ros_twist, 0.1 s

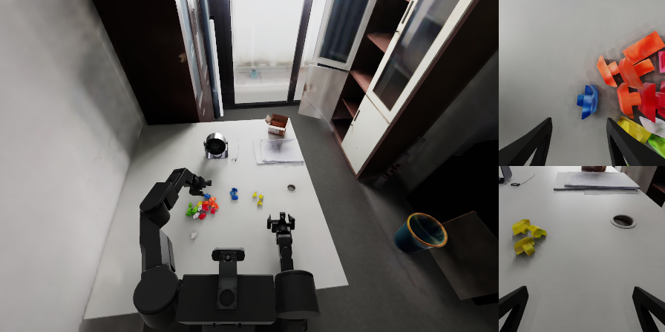R 437 -235 61, 93 0 -36, 1 -100 2, 99. L 602 208 63, 13 -36 -93, -99 5 -15, 52. Camera -98 -53 1158, 63 -1 -77, -1 -100 1

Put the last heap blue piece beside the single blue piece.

right_twist: {linear: {x: 0.000, y: 0.000, z: 0.000}, angular: {x: 0.00, y: 0.00, z: 0.00}}
right_gripper: {position: 0.099}
left_twist: {linear: {x: 0.000, y: -0.020, z: -0.055}, angular: {x: 0.00, y: 0.00, z: 0.00}}
left_gripper: {position: 0.052}
